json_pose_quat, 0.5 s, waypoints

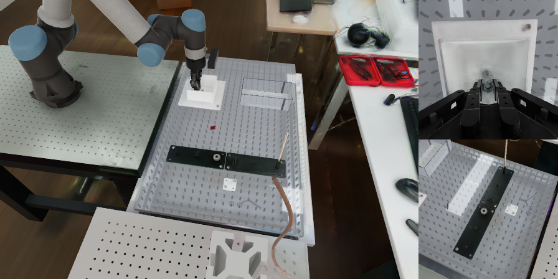R 489 270 31, 0 0 -100, 27 -96 0, 18. Camera 896 -470 751, -27 56 -78, 90 43 0
{"arm": {"position": [0.489, 0.270, 0.031], "rotation": [0.002, 0.991, 0.134, 0.001], "gripper": 0.018}}

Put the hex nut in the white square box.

{"arm": {"position": [0.488, 0.270, 0.029], "rotation": [0.000, 0.990, 0.139, 0.000], "gripper": 0.031}}
